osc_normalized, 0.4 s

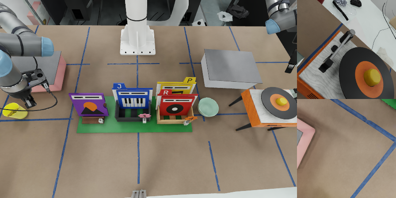R 564 -494 191, -2 -30 -95, 83 52 -18, 29. L 496 704 303, 65 -15 -74, 40 -76 51, 23. Camera 853 14 801, -42 6 -91, 5 100 4

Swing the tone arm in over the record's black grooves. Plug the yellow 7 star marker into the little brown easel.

[0.069, -0.422, -0.182, -0.177, 0.202, 0.280, 0.35, 0.259, 0.144, -0.035, 0.319, 0.457, -0.451, 0.47]
